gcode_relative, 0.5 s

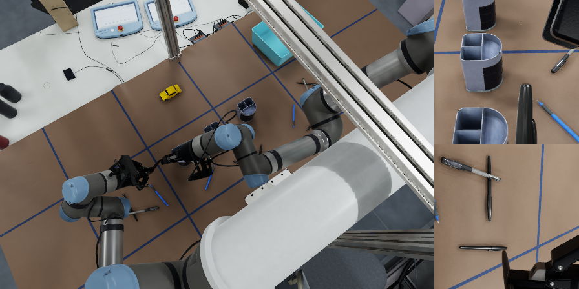R 378 340 359, 36 65 -67, 1 71 70, 26. L 406 416 279, -2 -66 -75, -100 5 -2, 9. Camera 61 329 1361, 25 -17 -95, -56 -83 0

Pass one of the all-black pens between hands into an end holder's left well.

T1 G91 G1 X0.0 Y0.0 Z0.0 A0.0 B0.0 C0.0 S26.1
T2 G91 G1 X-0.2 Y0.2 Z-0.8 A-0.1 B0.1 C-0.2 S0.0
